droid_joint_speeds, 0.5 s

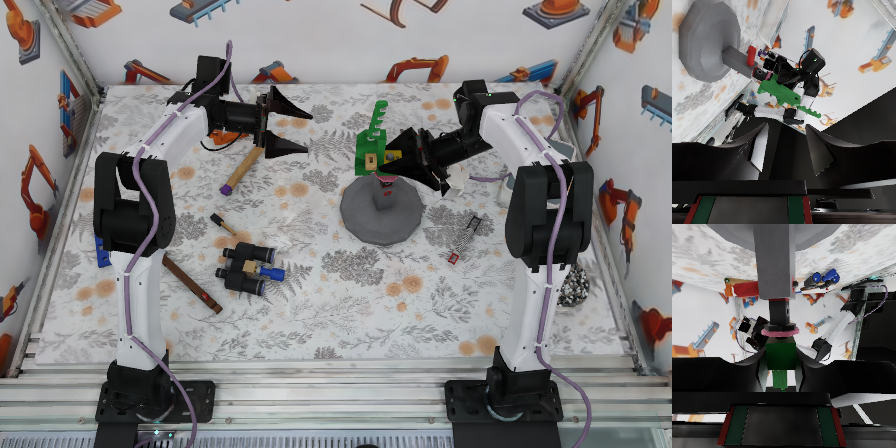R joints 6 121 100 -65 -56 99, 404 -105 174, -5 83 -56, -100 -2 5, 35. L joints -10 129 106 -30 74 -68, 444 51 211, 1 -98 -20, 52 -17 84, 59. Camera -177 -3 948, 50 -1 -87, 0 -100 1

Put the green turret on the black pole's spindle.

[0.00, 0.00, -0.02, 0.02, 0.00, 0.00, 1.00, 0.00, 0.00, 0.00, 0.00, 0.00, 0.00, 0.35]
